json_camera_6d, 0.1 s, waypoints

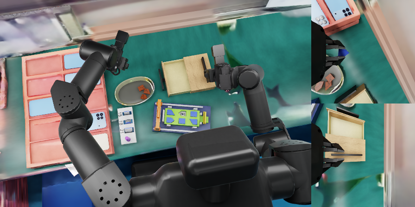R 255 -147 1149, -9 -21 97, 98 -18 5, 21. L -162 -187 1183, 8 -2 100, 95 32 -7, 25. Camera 1175, 0 -26 -97
{"right": {"position": [0.255, -0.147, 1.149], "rotation": [-0.167, -0.959, -0.228, 0.981, -0.184, 0.055], "gripper": 0.021}, "left": {"position": [-0.162, -0.187, 1.183], "rotation": [0.316, -0.948, -0.040, 0.945, 0.318, -0.072], "gripper": 0.025}}

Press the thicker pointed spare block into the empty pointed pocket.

{"right": {"position": [0.255, -0.147, 1.149], "rotation": [-0.169, -0.958, -0.234, 0.981, -0.186, 0.054], "gripper": 0.020}, "left": {"position": [-0.120, -0.189, 1.181], "rotation": [-0.072, -0.997, 0.002, 0.997, -0.072, 0.031], "gripper": 0.012}}
